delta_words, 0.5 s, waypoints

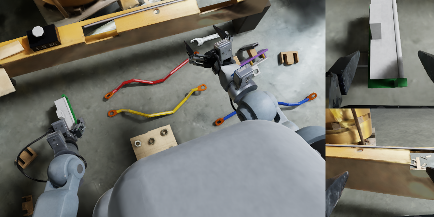R 109 831 378, -46 28 84, 88 1 48, 101. L -355 1097 134, -26 79 55, 91 1 41, 75. Camera 1206, 0 98 17, 100 0 0

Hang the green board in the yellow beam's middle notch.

L left 23 down 59 away 35 ccw 1 open 1
